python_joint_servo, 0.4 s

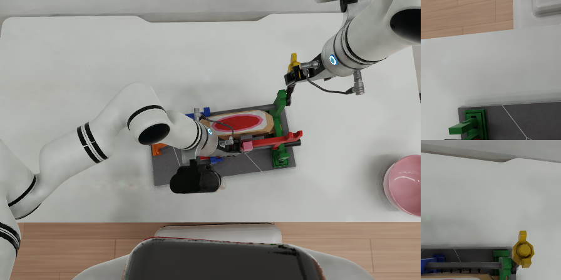R joints 70 68 -116 -93 82 99 54, 376 -169 320, 20 1 -98, 16 -99 2, 58. L joints -50 -107 129 81 -62 -67 -240, 278 -35 116, -1 -43 -90, 2 90 -43, 0. Camera 145 3 861, 22 1 -98, -2 -100 -2
right.servo_j([1.226, 1.195, -2.033, -1.628, 1.426, 1.737, 0.943])
right.gripper.move(0.058)
left.servo_j([-0.869, -1.876, 2.251, 1.420, -1.082, -1.163, -4.189])
left.gripper.move(0.000)

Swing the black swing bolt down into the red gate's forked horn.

right.servo_j([1.225, 1.217, -2.051, -1.588, 1.401, 1.714, 0.915])
right.gripper.move(0.042)
left.servo_j([-0.868, -1.874, 2.254, 1.418, -1.077, -1.163, -4.192])
